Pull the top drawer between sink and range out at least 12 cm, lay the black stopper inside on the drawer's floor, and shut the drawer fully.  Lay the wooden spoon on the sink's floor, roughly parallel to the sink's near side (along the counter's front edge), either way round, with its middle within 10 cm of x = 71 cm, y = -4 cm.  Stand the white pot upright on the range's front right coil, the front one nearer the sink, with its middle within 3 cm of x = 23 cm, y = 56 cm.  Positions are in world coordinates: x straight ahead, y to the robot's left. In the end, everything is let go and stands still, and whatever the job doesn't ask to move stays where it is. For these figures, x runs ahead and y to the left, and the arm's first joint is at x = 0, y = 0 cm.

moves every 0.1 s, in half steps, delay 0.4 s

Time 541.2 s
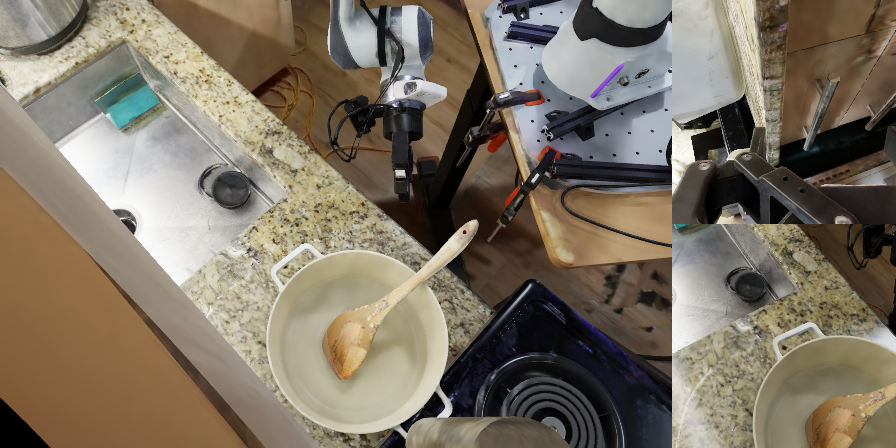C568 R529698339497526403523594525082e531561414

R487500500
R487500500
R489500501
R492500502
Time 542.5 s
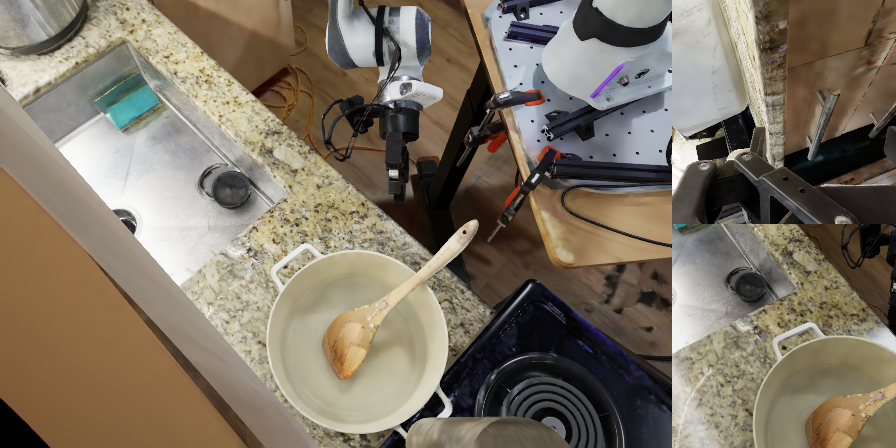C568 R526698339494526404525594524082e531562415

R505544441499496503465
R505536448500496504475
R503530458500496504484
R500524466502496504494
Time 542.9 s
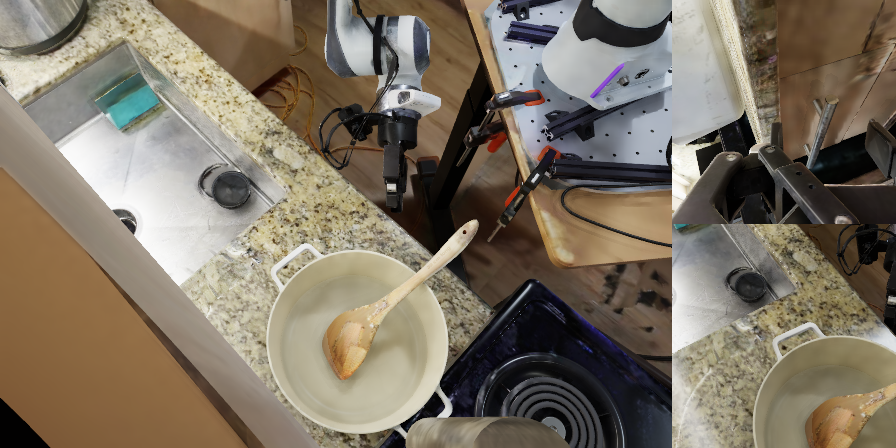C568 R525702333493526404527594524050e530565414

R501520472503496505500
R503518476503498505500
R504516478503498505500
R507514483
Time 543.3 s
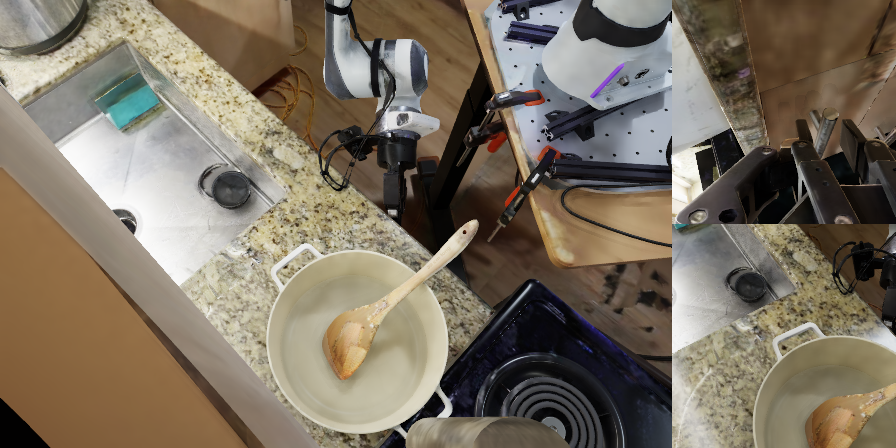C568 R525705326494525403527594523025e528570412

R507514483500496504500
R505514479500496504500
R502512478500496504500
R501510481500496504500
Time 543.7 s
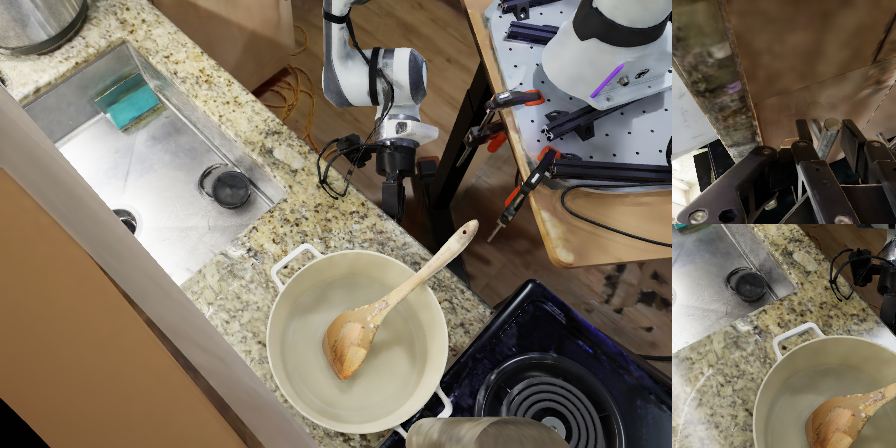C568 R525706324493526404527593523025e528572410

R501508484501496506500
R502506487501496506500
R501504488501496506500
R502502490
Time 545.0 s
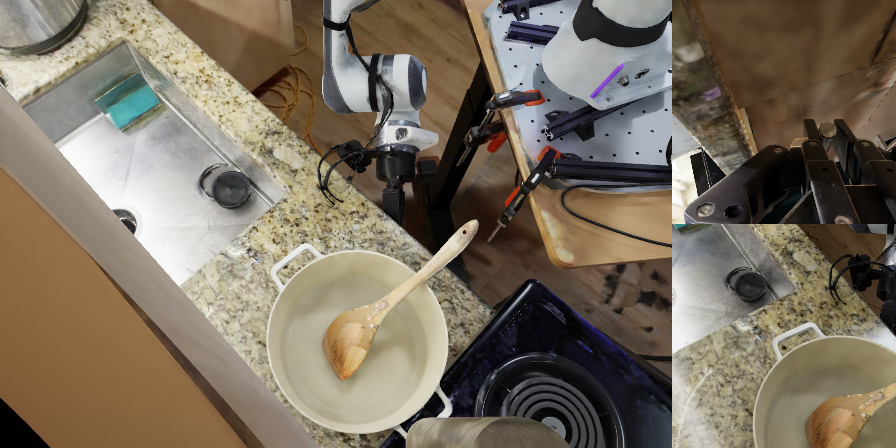C568 R525708322494526404527593524013e528573410

R504502491
R504502491
R504502491
R504502491
R504502491
R504502491
R504502491
R504502491
R504502491
R504502491
R504502491
R504502491
R504502491
R504502491
R504502491
R519502506503498501490
R534502523504498500490
R556502543511498492490
R578504563519498484490
R579504565520496483490
R590504577525496478490
R597504583529494474490
R585504573526494477490
R591504579529494474490
R594504582531496473490
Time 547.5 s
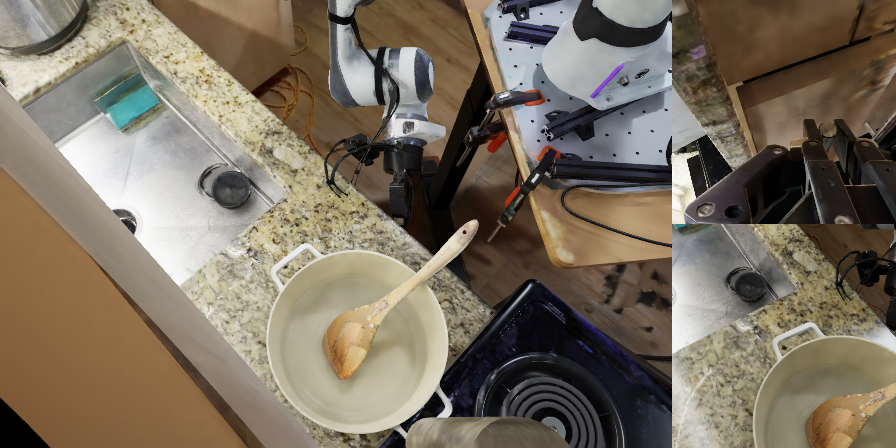C568 R530708326494530405530591527013e528571410

R585504573527496475490
R590504577527494475490
R593504580527494475490
R584504571525494478490
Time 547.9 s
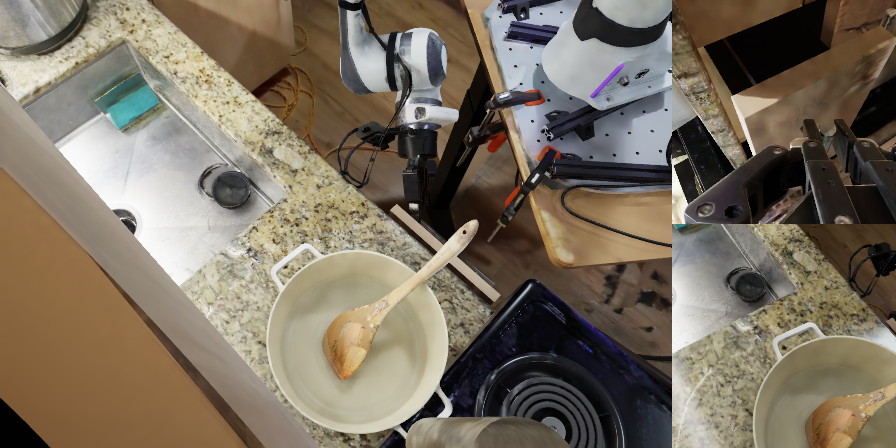C568 R539708335498541409540584537013e529564410

R582504570520494483490
R577504566514494488490
R573502561511494490490
R567502555508492494490
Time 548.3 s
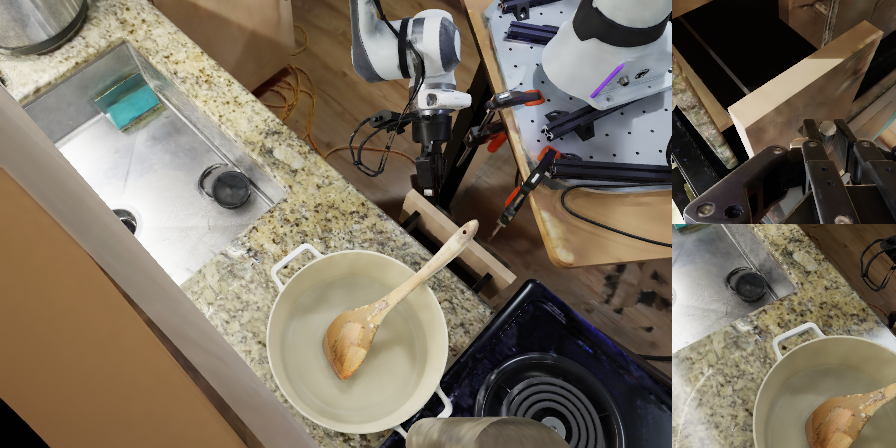C568 R547708344502549413548576544013e530560411

R556502543506492495490
R544502533504492495490
R533502519504492495490
R525502514504492495490
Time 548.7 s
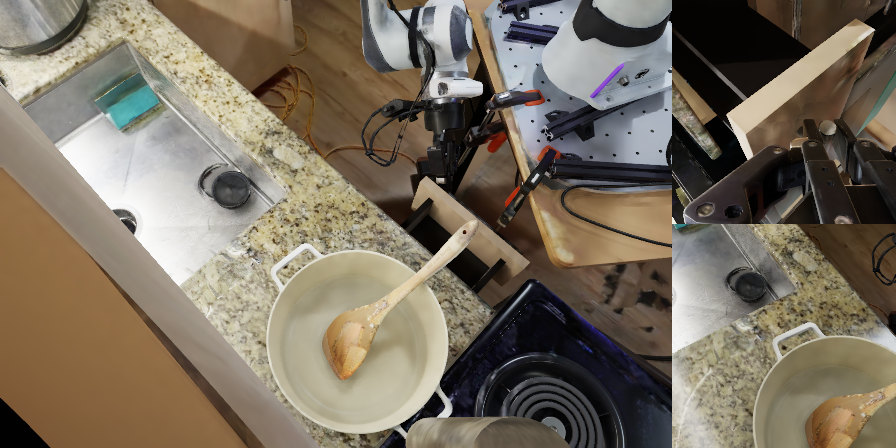C568 R553708349503552415551573546013e531558411

R523502510504492495490
R519502506504492495490
R514502502504492495490
R510502497504492495490
R506502495504492495490
R506502495503492496490
R506502495503492496490
R507502496503492496490
R507502496503494496490
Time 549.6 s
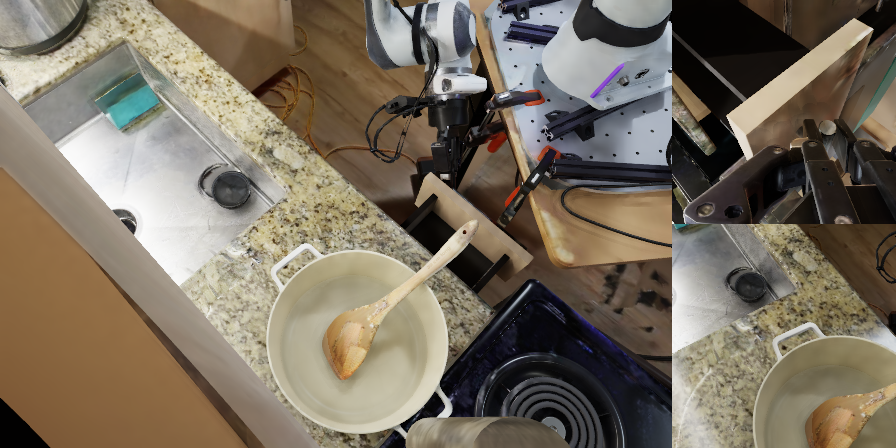C568 R554708350503553415551572547013e531557411

R507502496503494496490
R507502496503494496490
R507502496503494496490
R507502496503494496490
R507502496503494496490
R507502496503494496490
R507502496503494496490
R507502496503494496490
R507502496503494496490
R507502496503494496514
R506502495503494496510
R506502495503494496510
R504502495502494499500
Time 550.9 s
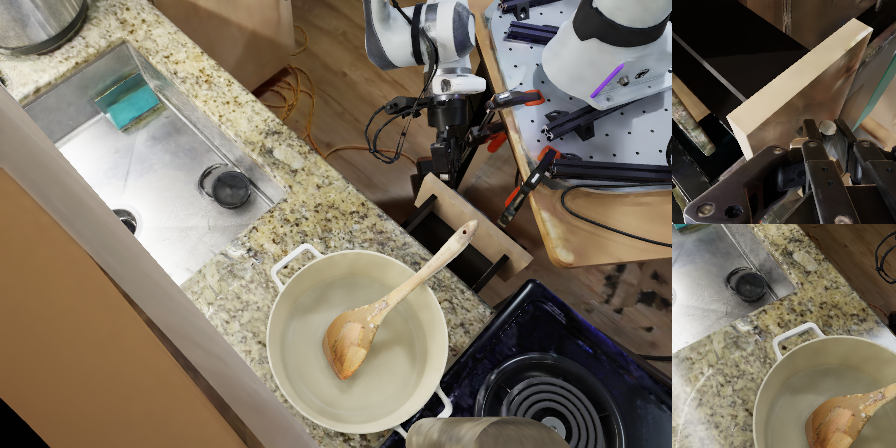C568 R554708350504553415551572548013e531557411

R486496521
R468490546
R447468559503492501500
R432446565505490504500
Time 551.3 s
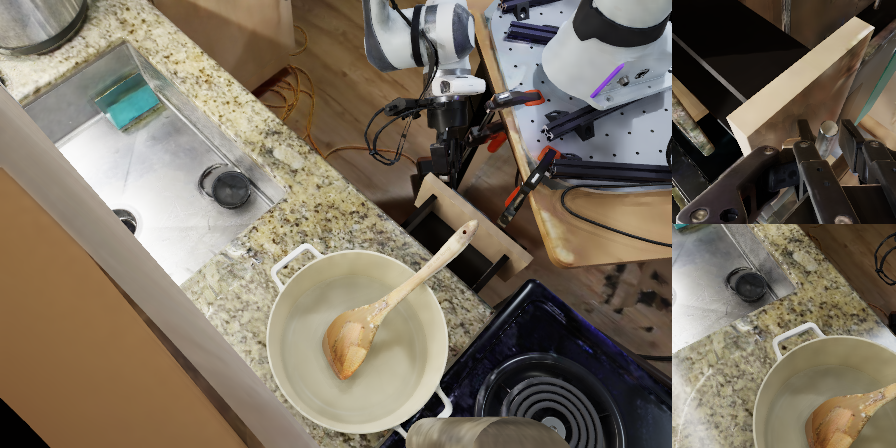C568 R554709349505554416551571548023e531557410

R422404550510482511500
R416370534512476514500
R410358522515470517540
R411358515521466518540
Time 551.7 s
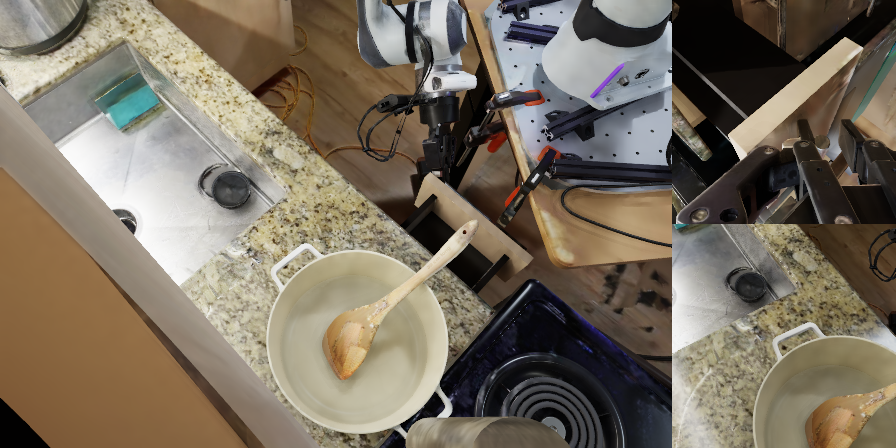C568 R548709355506556417550570551023e532553409

R419382513524464519540
R427408515526464520540
R452438516522470516538
R451460519521470514529
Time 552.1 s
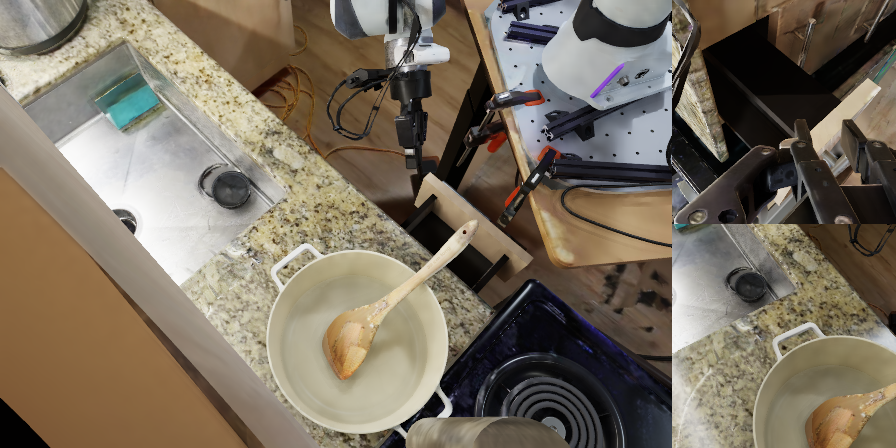C568 R532694359509561422538571560035e538538404

R444472522521470514520
R442480523519472515511
R430480521520472517500
R422480520523470518500
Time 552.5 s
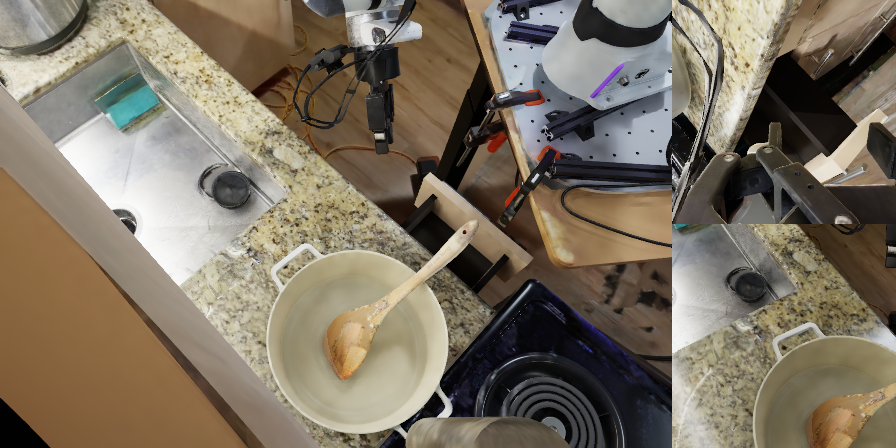C568 R520684359513570430522567571066e545526396

R426482518521472514500
R421480516522470516500
R419480517522470516500
R427482520520472517500
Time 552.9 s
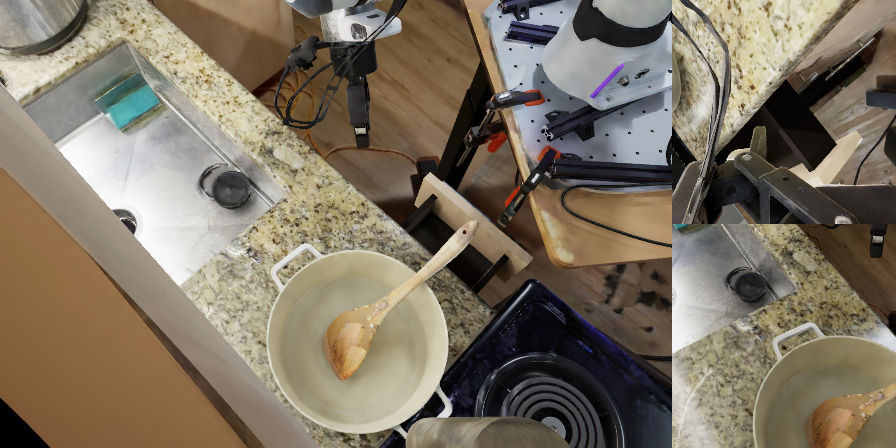C568 R508682361515578440504561579082e547523391

R422482520522472516500
R419484522522470516500
R425486521521472514500
R420490519522472516500
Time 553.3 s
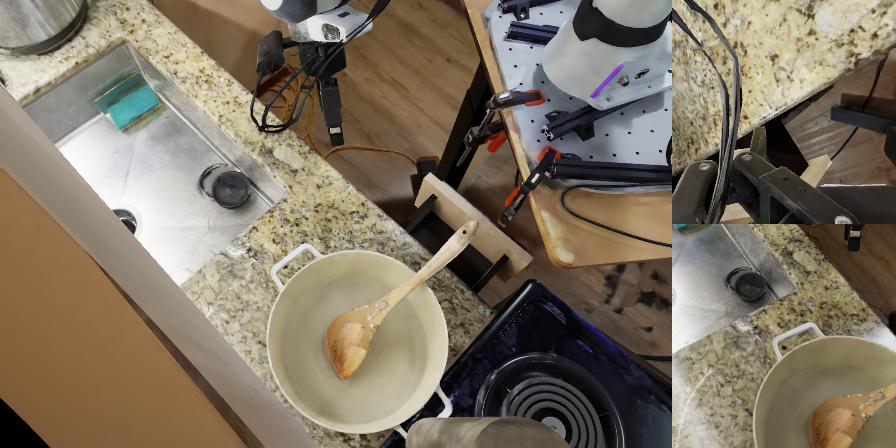C568 R495679362514585449488552584082e547523387

R416494521524470517500
R422500520523472515500
R417508514523472515500
R413514511524470517500
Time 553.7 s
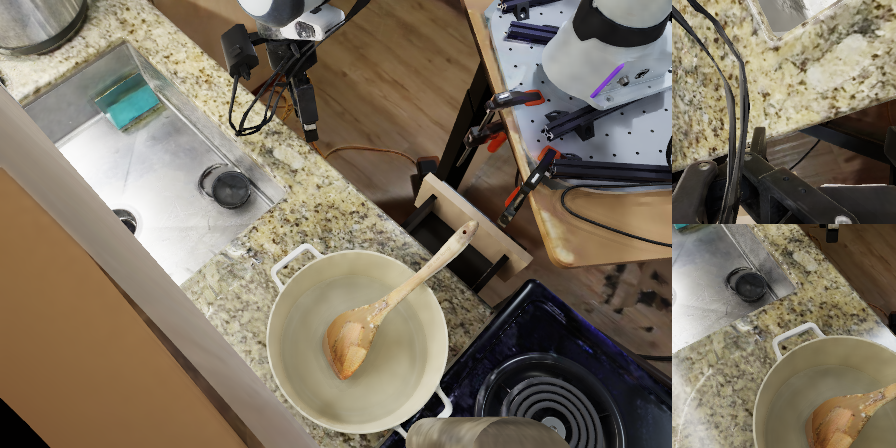C568 R483675363512590459472543586082e547523384

R424516510523474513500
R422526502523474513500
R419532495523476513500
R415538492523476513500
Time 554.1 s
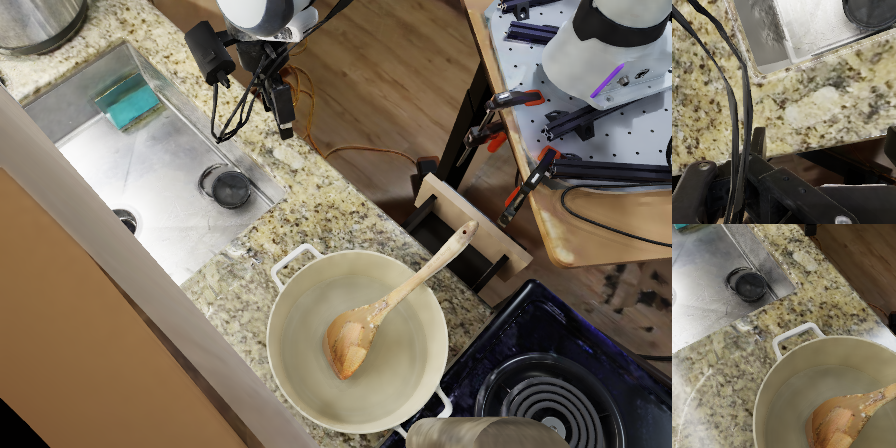C568 R471674364507595469457531585082e545525380

R413546484523476513500
R415554479522476511500
R415558475520478512500
R434550485518482509500
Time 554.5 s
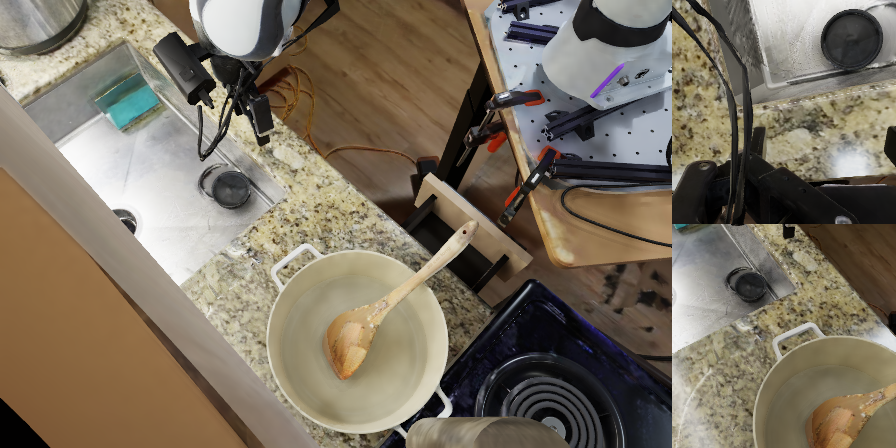C568 R459676361502597477446520581082e542531375

R437558488518484509500
R436566490519482510500
R436568490519482510500
R451574496515486508500
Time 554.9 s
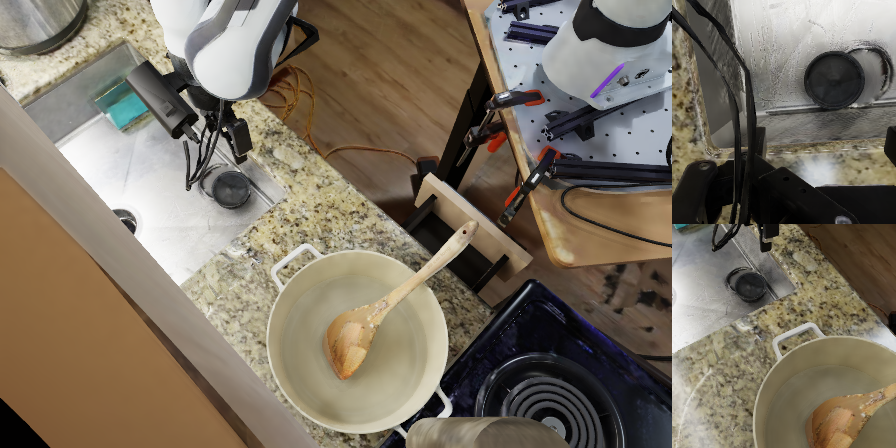C568 R449682355497599484437511577082e538539370

R465572502512492505500
R476564510510494502500
R483554515509496500500
R485542515507496501500
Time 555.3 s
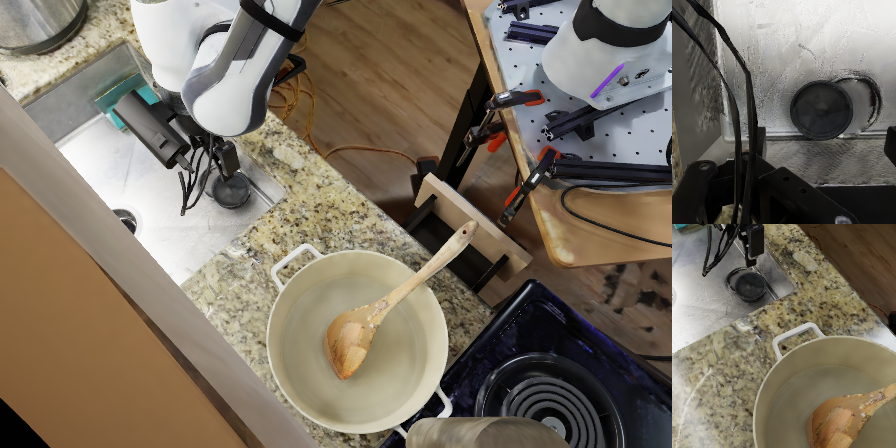C568 R442689351493599489431504572082e534548366

R485534515507496501500
R487528514507498501500
R489526513506498499500
R490526512506498499500
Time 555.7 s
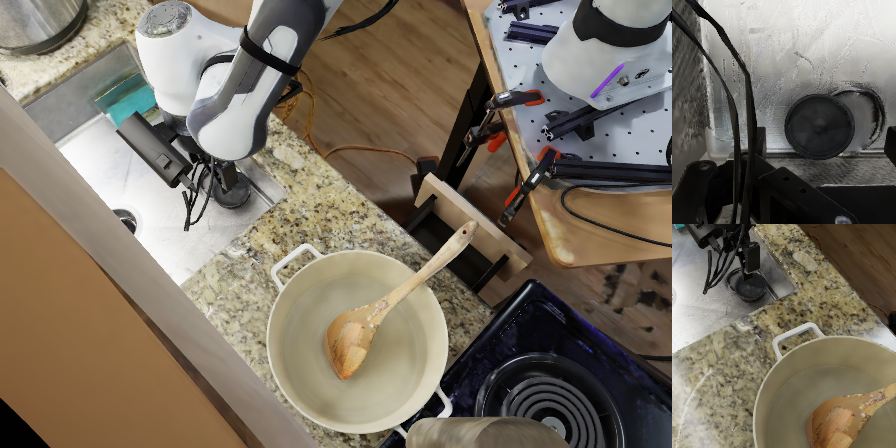C568 R440698351493599490430502572082e532556365

R491526514506496499500
R494522514506496499500
R494516514506496499500
R494512514506498499500
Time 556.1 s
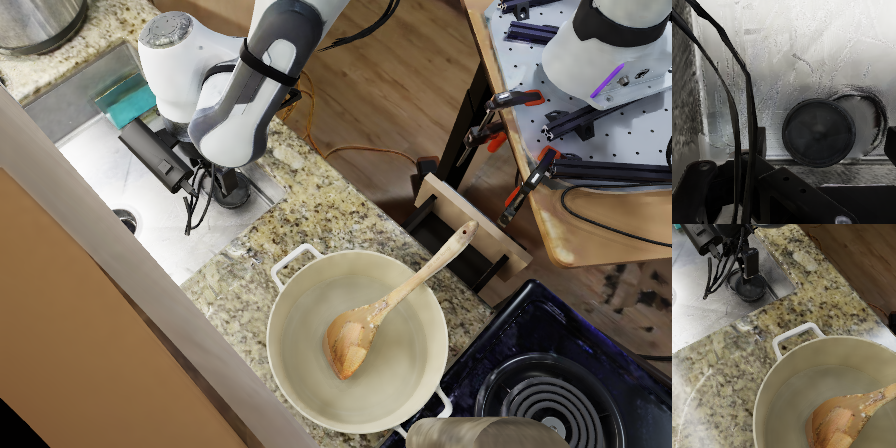C568 R439701351493599490430502572082e531559364

R494508514504498500500
R494506514504498500500
R497506515504496500500
R497506515506496499500
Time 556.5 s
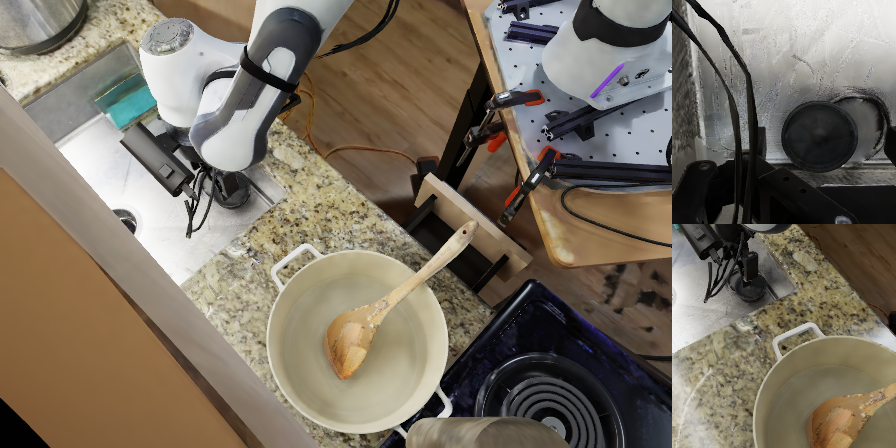C568 R439703350493599490430502572082e531561364

R497506515506496499500
R497506515506496499500
R497506515506496499500
R497508515506496499500
R498506513
R499506507
R500504504
R502502504
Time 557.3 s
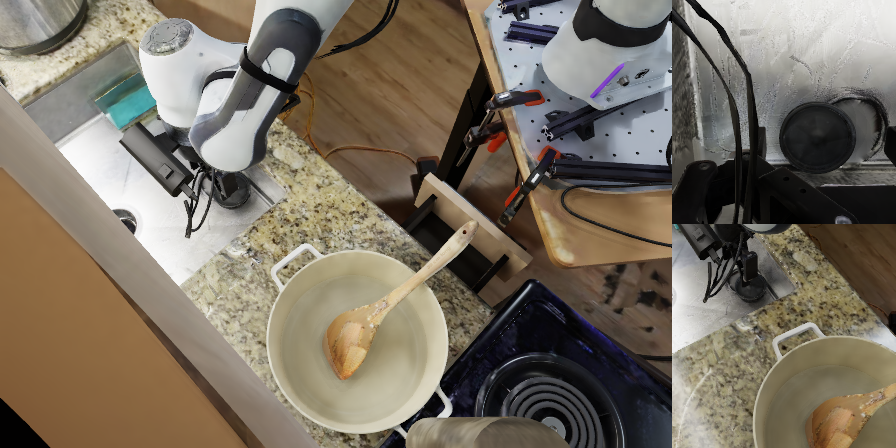C568 R439703351492599491430501571082e531561364

R502502504
R502502504
R502502504
R502502504
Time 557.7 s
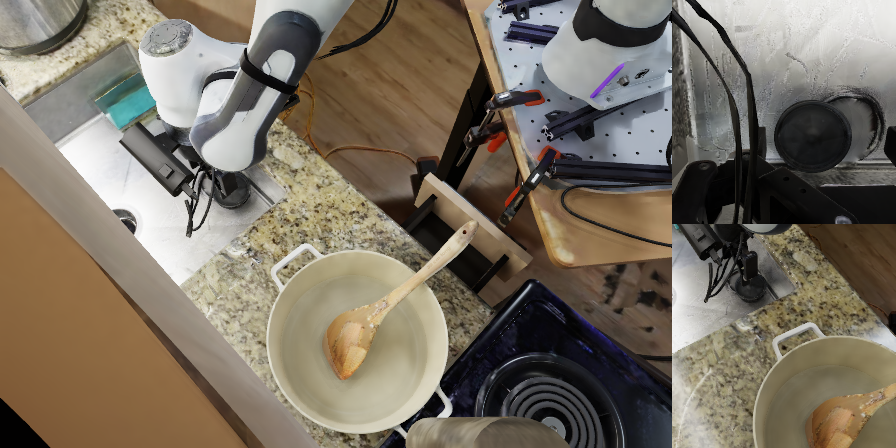C568 R438703352492599492429500571082e530562364

R502502504
hold
hold
hold
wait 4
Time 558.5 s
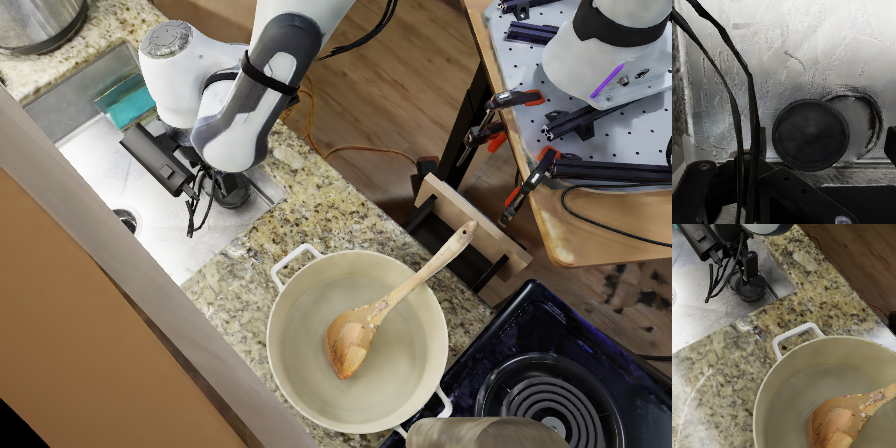C568 R438704352492599493429499571082e530562364

hold
hold
R492526493
R483554489
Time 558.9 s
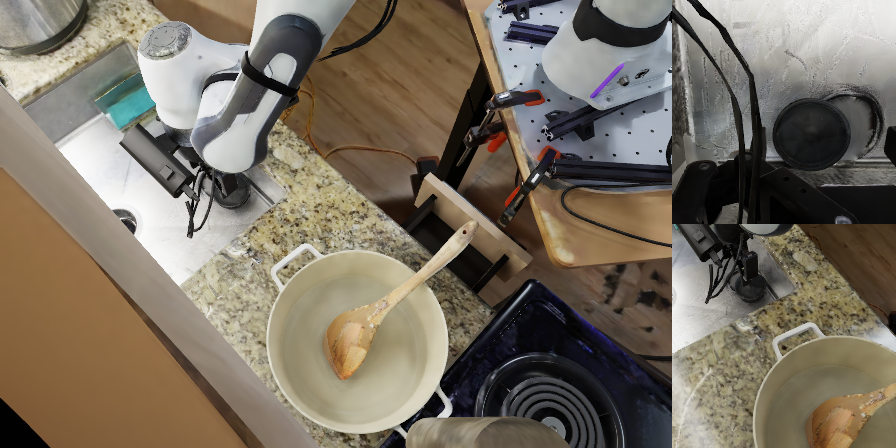C568 R438704352493600493429500571082e530562364

R479566486
R476586483
R474592484
R474580484
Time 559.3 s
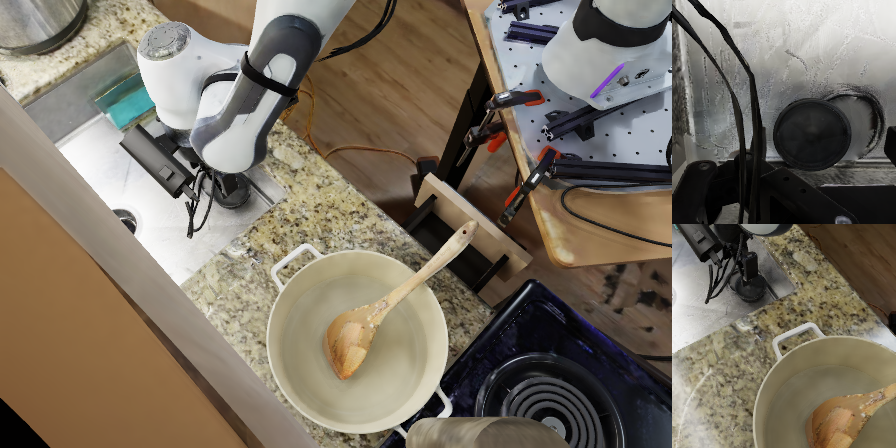C568 R438705352493600493429500571082e530565364

R480572492
R486562498
R488552504
R488536504
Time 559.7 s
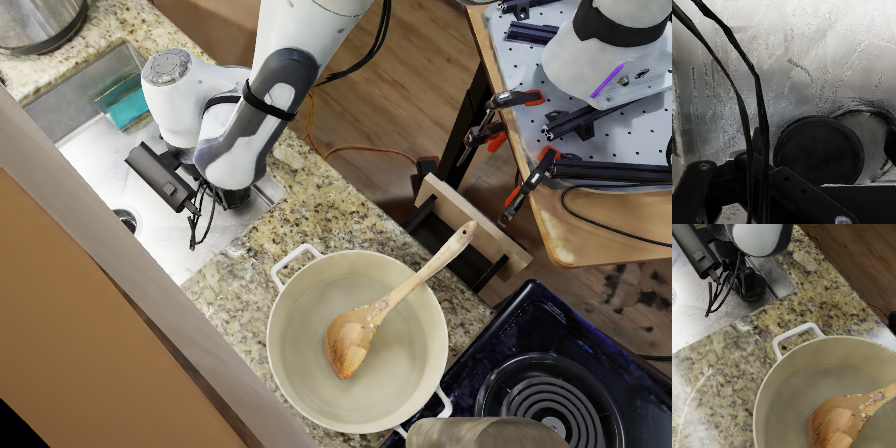C568 R437717350494600493429500571082e529575363

R494524510
R498514514
R501510515
R504504516
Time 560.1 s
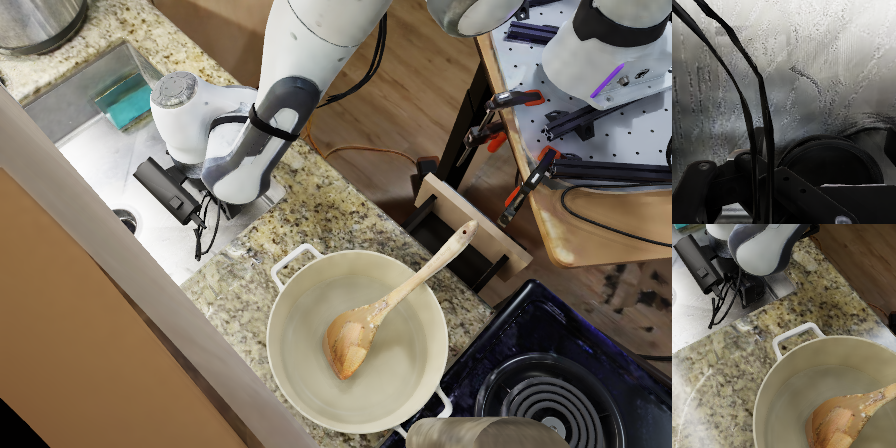C568 R436725350494600494429500570082e529584363

R507502517
R511500517
R514500518
R512496514496500505500
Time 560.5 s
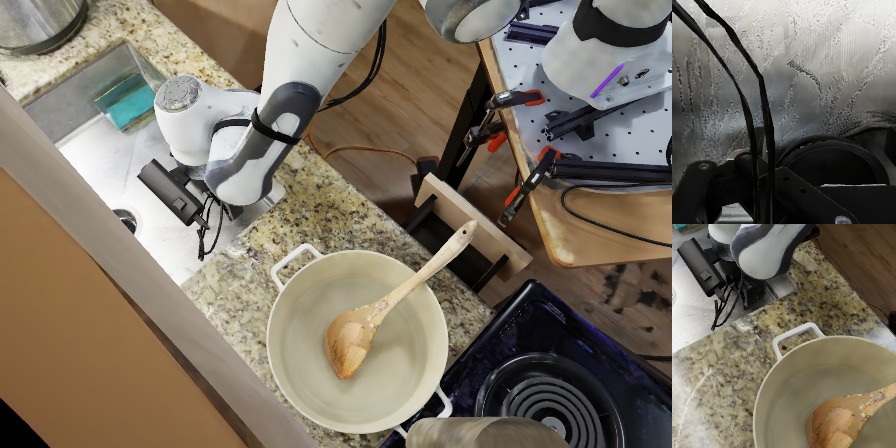C568 R437727351494600494429500571082e529586364

R509494509496500505500
R506490503494500505500
R505488502493498504500
R504488500493498504500
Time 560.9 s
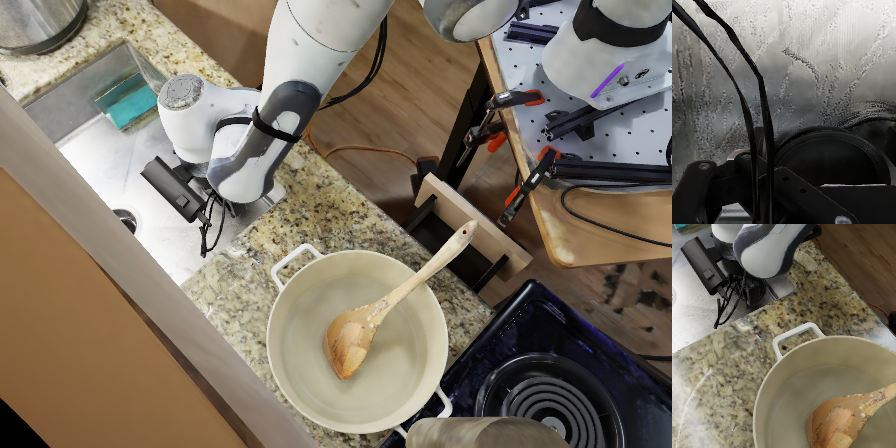C568 R438729353495600495430500571082e529586364

R504486500493498504500
R504486498493500504500
R504486498493500504500
R504486498493500504500
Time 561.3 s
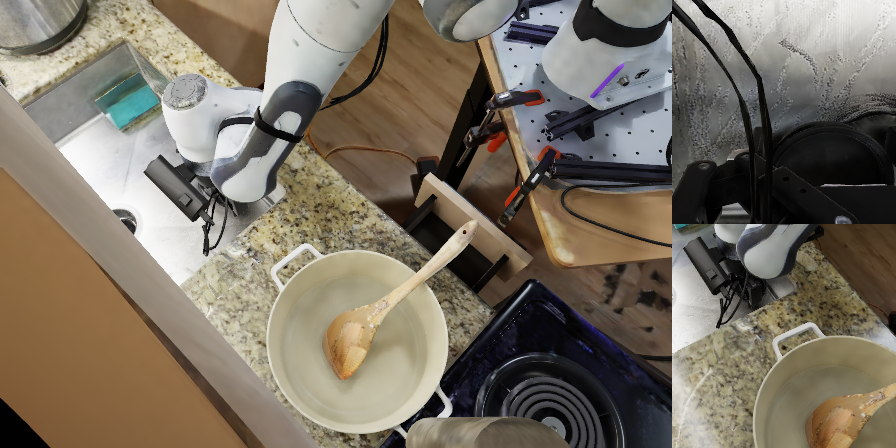C568 R439729354494600496430499571082e529586364

R504486498493500504500
R504486498493500504500
R506488499494500501500
R509492500
R508496498
R508500498
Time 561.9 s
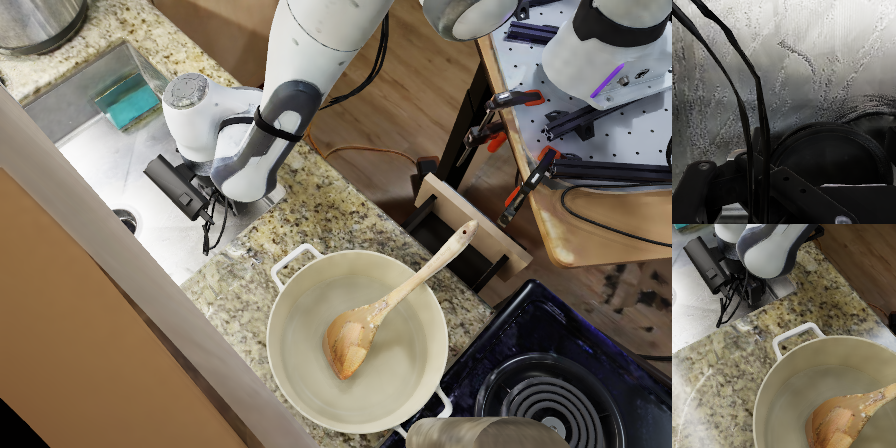C568 R438728354493600495429499571082e528585365

R507502496
R505502497
R504502498
R504502498
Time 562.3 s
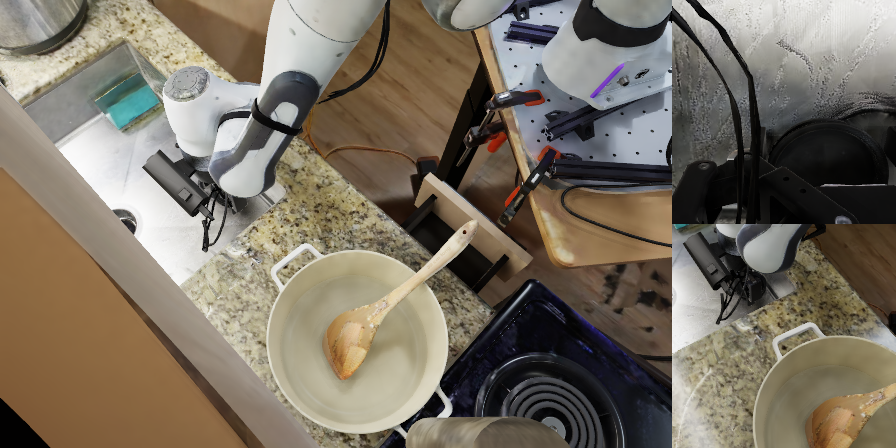C568 R438727354493600493429500571082e528583366

R504504498
R504504498
R504504498
R504502498
R504502498
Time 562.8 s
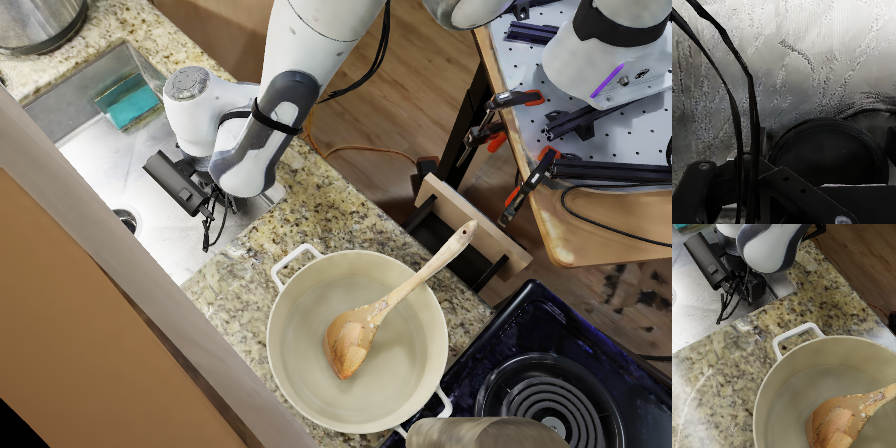C568 R438727354493600493429500571082e528583366

R504502498
R504502498
hold
R504502498500500500460
R504502498500500500460
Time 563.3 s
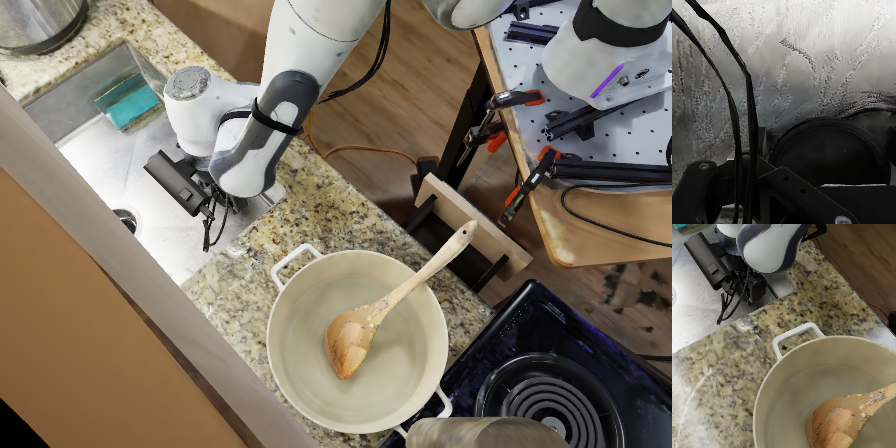C568 R439727354493599493429500571082e528583366

R502502499500500500460
R502502499500500500460
R502502499500500500460
hold
hold
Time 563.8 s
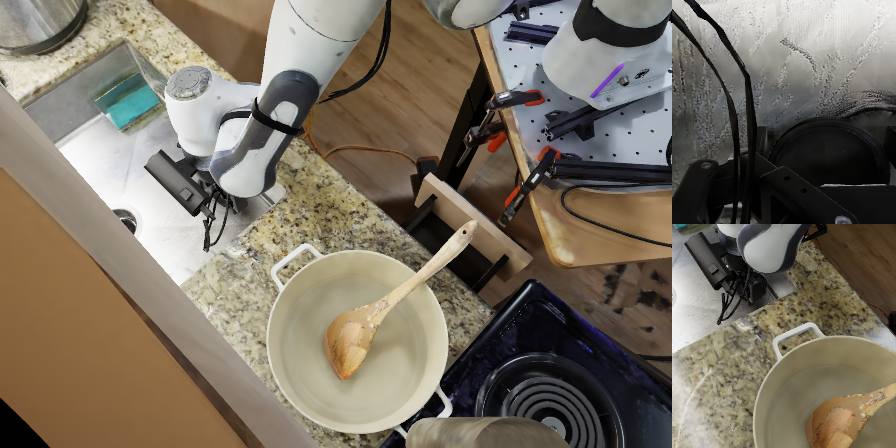C568 R439727354493599493430500571081e528583366

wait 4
R502476499
R502450499
R500410500500488500490
R498378501500478500490
R500354500502468499490
R508342503501464497490
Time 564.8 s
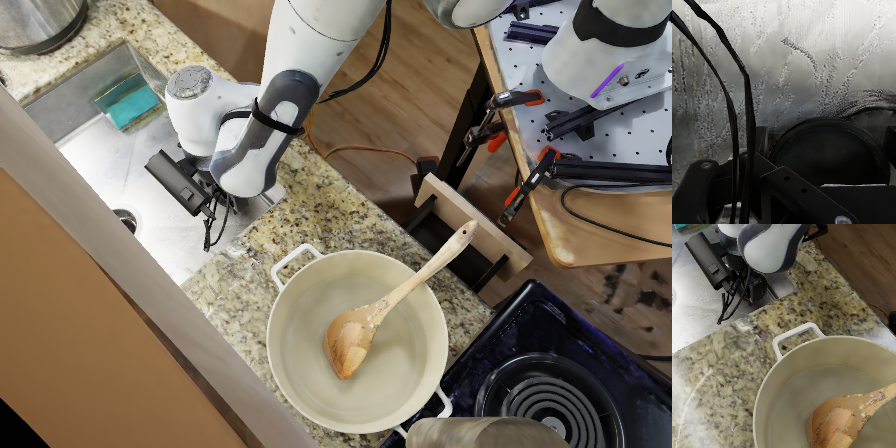C568 R439726354493599492430500571081e528580365

R518340504502460495490
R523342509503458494490
R523344510505456493490
R522346516506456495490
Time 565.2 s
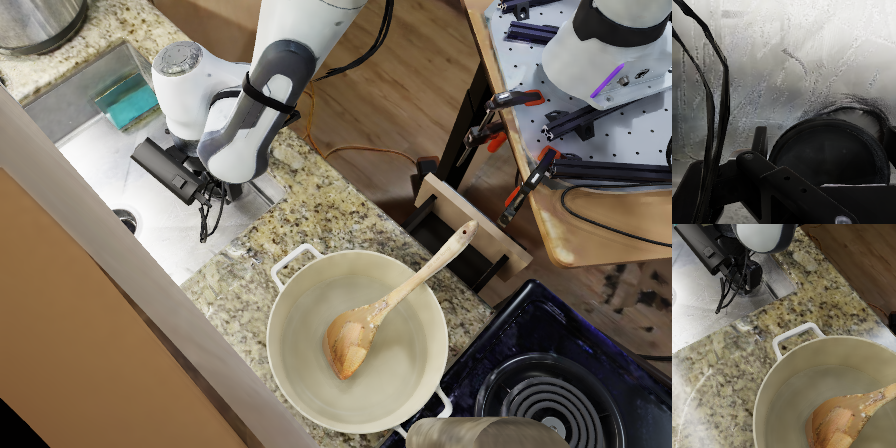C568 R437712353491599491423499563081e529570366

R520390517504468495490
R517434520504482495490
R516474521503490494490
R510496520506494495490
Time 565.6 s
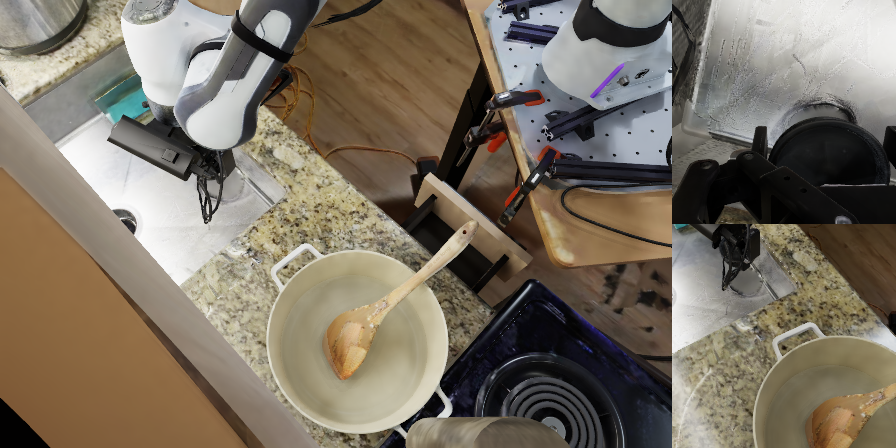C568 R437687351493599489410499543081e533551367

R505502518506496495490
R499498516504498495490
R496496513
R494494514
